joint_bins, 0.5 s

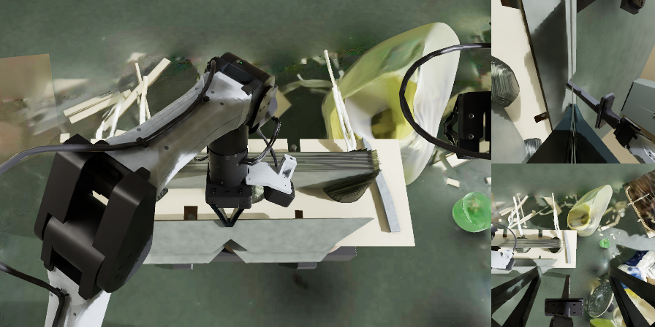R joints -12 78 99 -83 -5 -12, 282 -293 310, 48 -1 -88, 2 -100 2, 98. L joints -35 128 106 -95 17 59, 238 22 84, -52 1 -86, -86 0 52, 1. Camera 53 2 712, 41 -1 -91, -1 -100 1

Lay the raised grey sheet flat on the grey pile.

128 128 128 128 128 128 255 128 127 122 134 128 127 81
